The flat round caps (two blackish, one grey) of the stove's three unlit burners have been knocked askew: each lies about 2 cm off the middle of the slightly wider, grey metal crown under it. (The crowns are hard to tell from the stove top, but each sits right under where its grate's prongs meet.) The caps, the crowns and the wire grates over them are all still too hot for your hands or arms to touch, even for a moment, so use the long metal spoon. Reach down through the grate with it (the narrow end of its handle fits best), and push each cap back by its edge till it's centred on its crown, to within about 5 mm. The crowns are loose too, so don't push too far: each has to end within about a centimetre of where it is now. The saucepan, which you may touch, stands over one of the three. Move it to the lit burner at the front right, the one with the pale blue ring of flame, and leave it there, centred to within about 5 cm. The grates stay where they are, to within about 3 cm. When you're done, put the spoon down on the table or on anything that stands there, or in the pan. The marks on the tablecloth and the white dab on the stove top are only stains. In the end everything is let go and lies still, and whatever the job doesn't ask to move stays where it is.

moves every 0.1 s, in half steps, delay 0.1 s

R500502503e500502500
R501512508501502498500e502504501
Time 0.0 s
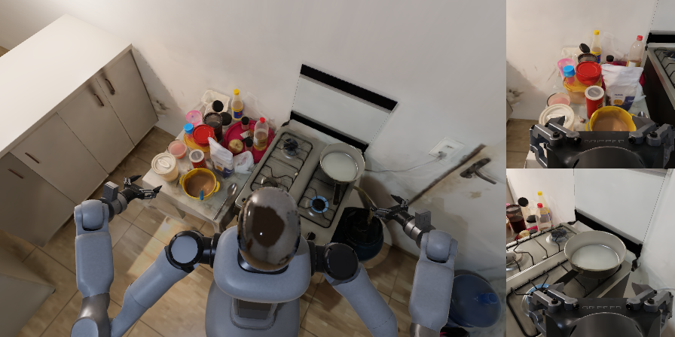C562 R628773360476557578595498530102e612739218 L400775382537559571589501454102e391741240

R499522520504504498500e502510504
R495532529504506498500e505514507
R491540537505508497500e505518509
R485546544508508496500e507522511
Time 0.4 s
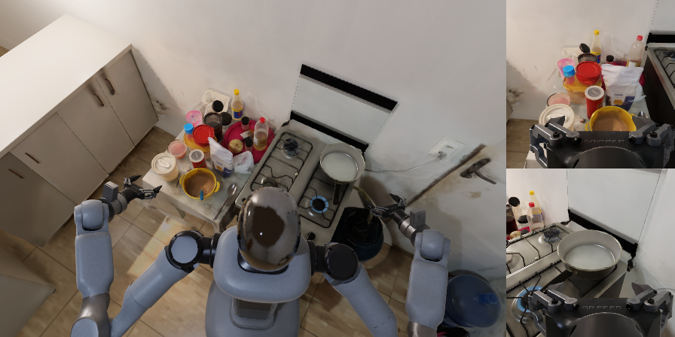C562 R629778365481556581597495526102e612741219 L400775382537559571589501454102e391741240

R477548548510510497500e509526515
R472548552510510497500e510528516
R465546551511510499500e511528519
R461542553511512499500e512530520
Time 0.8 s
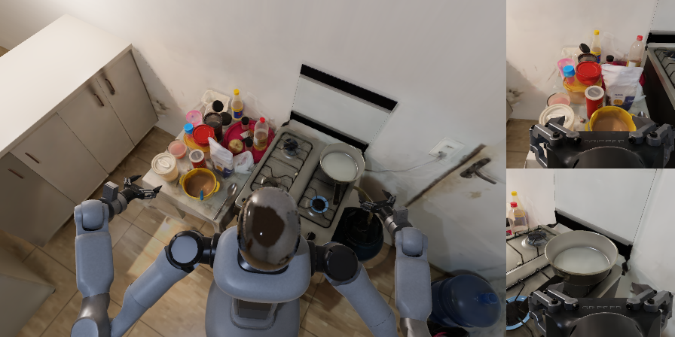C562 R627788375491550586598491516102e614746222 L400775382537559571589501454102e391741240

R453538550512514502500e511530522
R446528546513514503500e513530523
R445524538513516503500e511528522
R444518532512516504500e511528524
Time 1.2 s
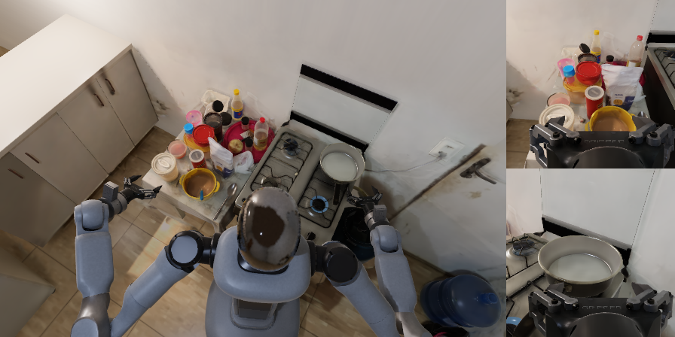C562 R620795384502542591599489503102e616752226 L400775382537559571589501454102e391741240

R443514524511516506500e511528524
R446508516511516506500e511526524
R449506510508516506500e511522524
R453504504508516506500e511522524
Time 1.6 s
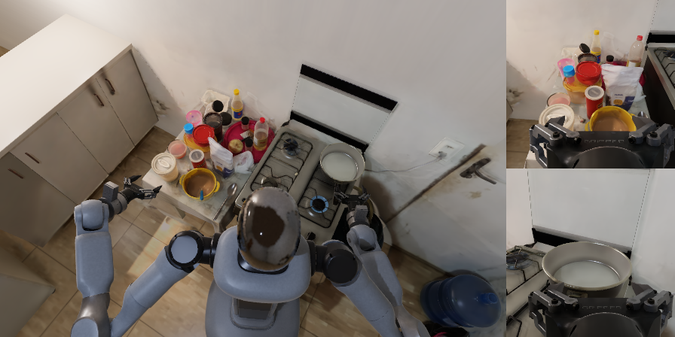C562 R611798388514536592599492488102e618757231 L400775382537559571589501454102e391741240

R457502499507514508500e509518520
R462504493504512508500e508514519
R471500492503510505500e508512516
R475502493502508504500e504510514
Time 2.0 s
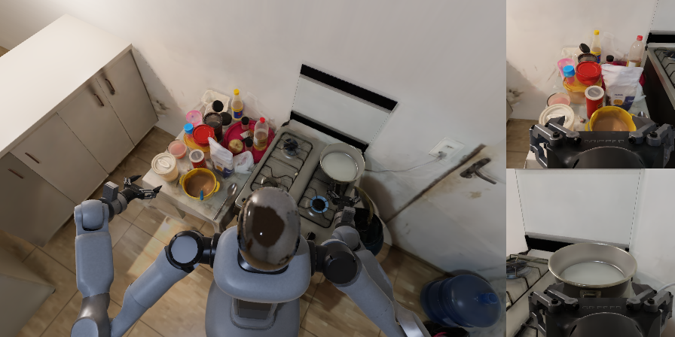C562 R605799388523533592597497476102e620761235 L400775382537559571589501454102e391741240

R482500494502506504500e504508511
R488498496e502504507
R494498498e502502504
hold
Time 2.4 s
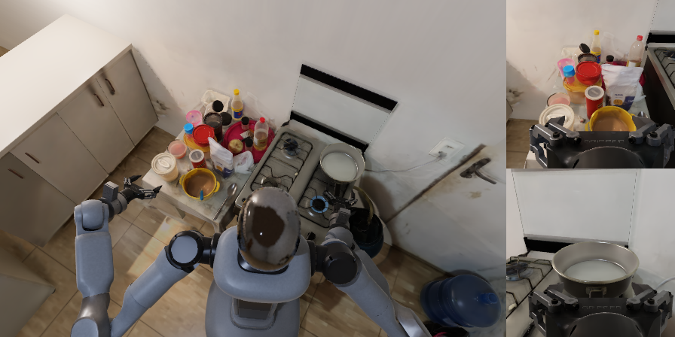C562 R602799386526533591596500473102e621762236 L400775382537559571589501454102e391741240

hold
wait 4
R501524508500502500471
R503548515500502500471
R508562519499500502460
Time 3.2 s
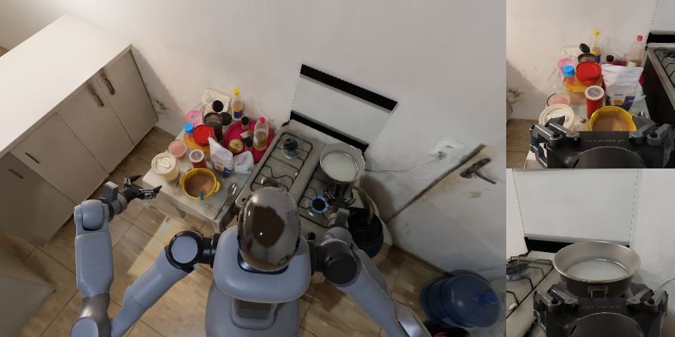C562 R602801387526532591596499472087e620763237 L400775382537559571589501454102e391741240

R508560519499500502467
R508538512500500500477
R503516505500500500460
R503502502500500500460
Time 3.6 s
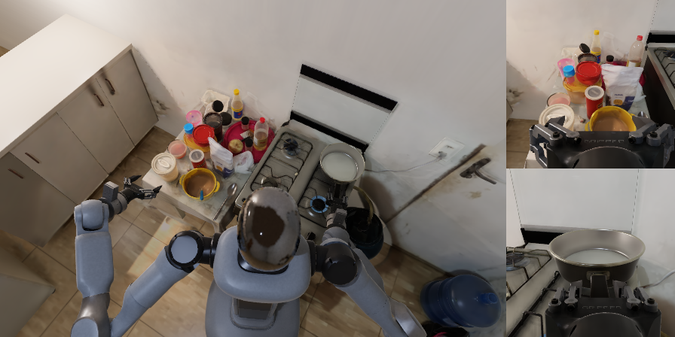C562 R602810390526532591596500473042e620768240 L400775382537559571589501454102e391741240

R502502501500500500463
R502502501500500500475
R502502501500500500475
R502502501500500500475
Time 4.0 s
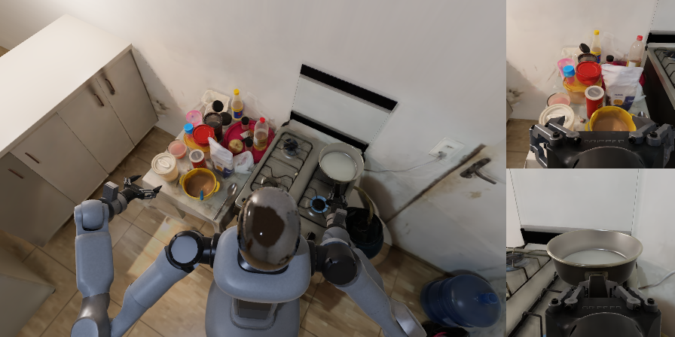C562 R603810390526532591596500473026e620768240 L400775382537559571589501454102e391741240

R500486500
R500472500
R500444500
R500420503
R498434506
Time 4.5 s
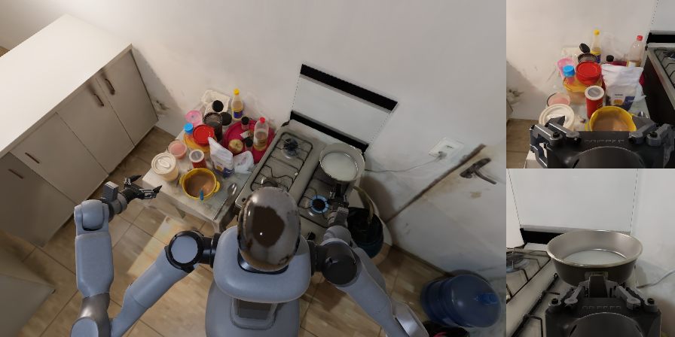C562 R603806389526535590596500472026e620766240 L400775382537559571589501454102e391741240

R496466505
R499490502
R499490502
R499490502
R499490502
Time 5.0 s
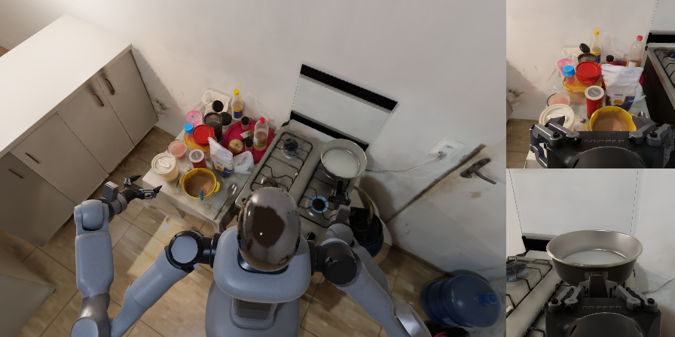C562 R603801390526533591596500473026e621765240 L400775382537559571589501454102e391741240

R499492502
R502494501
R502496501
hold
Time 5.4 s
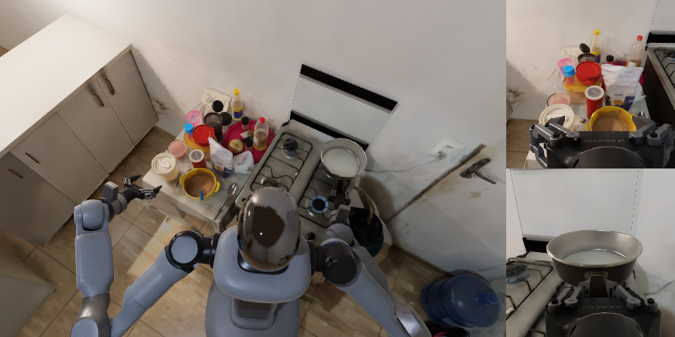C562 R603800390526533591596500473026e621765239 L400775382537559571589501454102e391741240

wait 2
R498502496e498498496
R495510481e495488483
R490522458e487474464
R481530437e481458449
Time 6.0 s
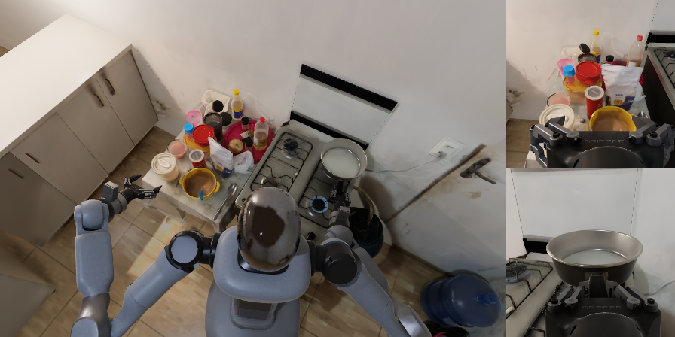C562 R602800388526531591596499473026e621762237 L400775382537559571589501454102e391741240

R475532419497498500490e477442439
R468530405497494500490e474424433
R464526397496494502490e473408435
R461518392496494502490e472398442
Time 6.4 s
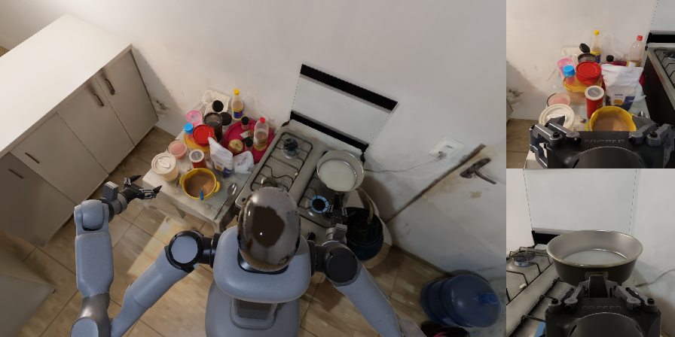C562 R597804372524531592597499476026e616750226 L400775382537559571589501454102e391741240

R455506393497490500490e473390450
R452498396497490500490e474386462
R453492404496490502490e477390474
R453488417495488503490e480396484
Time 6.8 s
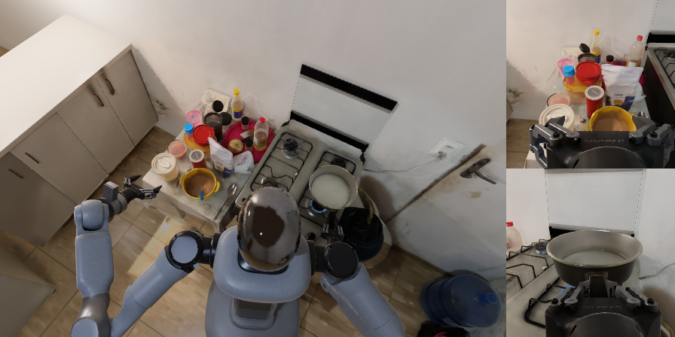C562 R587803351517530594599498483026e612729217 L400775382537559571589501454102e391741240

R459486432495490503490e483410492
R471488449496494502490e488432498
R482494468e493460499
R493500487e496482499
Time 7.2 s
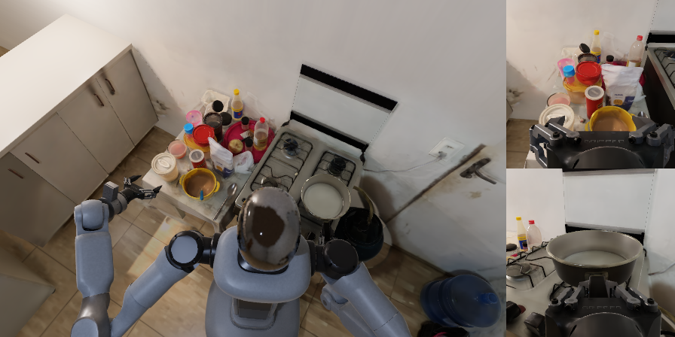C562 R580800340510532594599499490026e609713215 L400775382537559571589501454102e391741240

R501502496
R501502498
hold
hold
R501520498 L500500500500500500460
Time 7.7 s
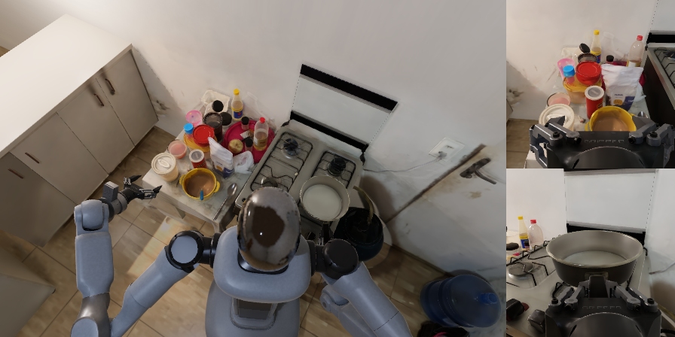C562 R579800339510532594600499490026e608712215 L400775382537559571589501454102e391741240

R501536498 L500500500500500500460
R502546497 L500500500500500500460e495456493
R500544497 L500500500500500500460e493442492
R500534497 L498504499499500502470
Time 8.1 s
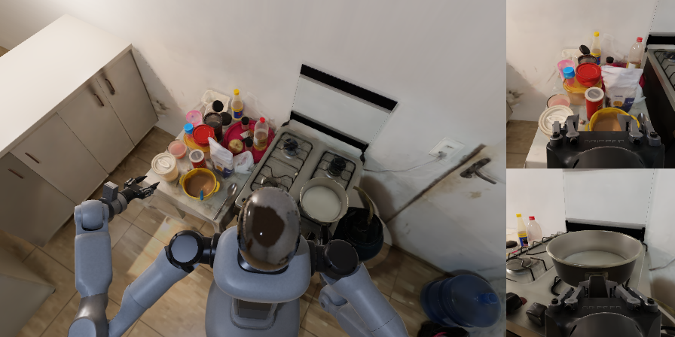C562 R579806339510532594599500489026e608718214 L401775382537559572589500454053e390738240

R501522498 L500498500500500500483
R501518498 L502498501500500500495e495454496
R500518497 Le495446496
R500514497497498500517e488506493
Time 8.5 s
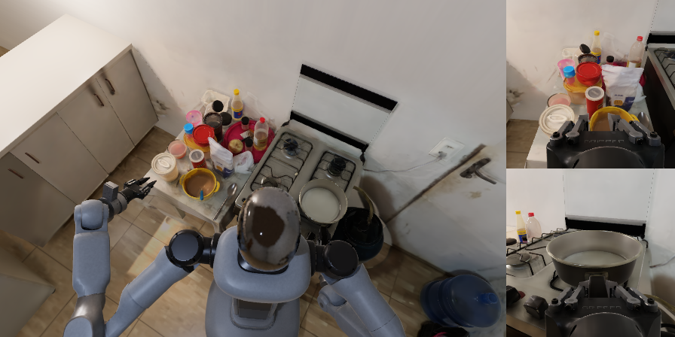C562 R579810339510532594599500489026e608722214 L400775382537560571589501454030e390733239

R500508497497498500517e489500494
R502506497498500499515
R502510494497500500505
R502510494
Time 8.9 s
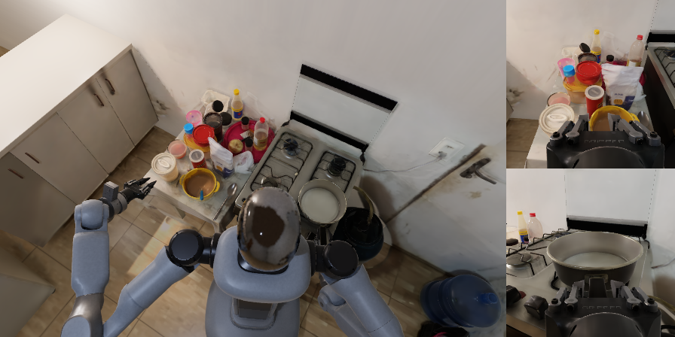C562 R579810339509531595600500490041e606723213 L400775382537560571589501454030e390730239

R501510493
R499510494
R500492497498500499509
R500474497500500500509
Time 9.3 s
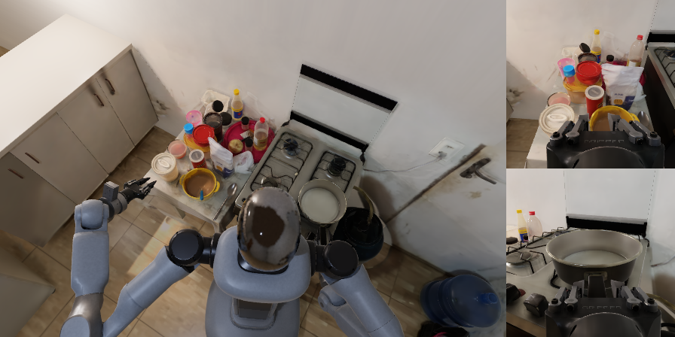C562 R579810339509532594600500490043e606721213 L400775382537560571589501454030e389729239

R500448500500500500511
R502432501500500500507
R521432506503492500513
R541442510504482501510e396424464 Le500486500
